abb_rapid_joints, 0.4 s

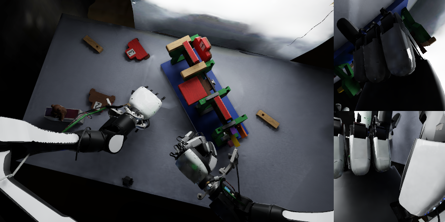R joints -52 -64 27 11 49 -163, 313 -20 146, 48 12 -87, -21 -95 -25, 44, tips 43 108 72, 47 38 78, 26 78 11, 41 75 -2, 54 74 -18. L joints 51 -56 44 132 43 -73, 374 167 41, -14 -46 -88, 95 -32 2, 23, tips 40 -96 75, 40 -46 77, 23 -72 15, 36 -75 1, 52 -72 -12. Camera 174 47 985, 24 6 -97, 25 -97 0
T_ROB_R: MoveAbsJ [-52.3,-63.7,26.8,11.3,48.6,-162.7], vmax, fine, tool0;
T_ROB_R: g_MoveTo 44.4;
T_ROB_R: Set_thumb [42.8,108.2,72.4];
T_ROB_R: Set_index [47.3,37.5,78.4];
T_ROB_R: Set_middle [25.7,77.5,10.6];
T_ROB_R: Set_ring [41.0,74.8,-2.4];
T_ROB_R: Set_little [54.0,73.6,-18.2];
T_ROB_L: MoveAbsJ [50.7,-55.6,44.3,132.3,43.1,-72.6], vmax, fine, tool0;
T_ROB_L: g_MoveTo 22.6;
T_ROB_L: Set_thumb [39.6,-95.7,74.8];
T_ROB_L: Set_index [39.7,-46.2,77.0];
T_ROB_L: Set_middle [23.4,-72.4,14.5];
T_ROB_L: Set_ring [36.4,-74.7,0.7];
T_ROB_L: Set_little [52.5,-72.3,-11.7];

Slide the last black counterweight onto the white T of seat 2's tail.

T_ROB_R: g_MoveTo 50.1;
T_ROB_R: Set_index [47.3,37.8,78.3];
T_ROB_R: Set_middle [25.6,77.5,10.5];
T_ROB_L: MoveAbsJ [47.6,-53.0,41.2,118.7,47.2,-56.9], vmax, fine, tool0;
T_ROB_L: g_MoveTo 29.7;
T_ROB_L: Set_index [39.7,-46.1,77.0];
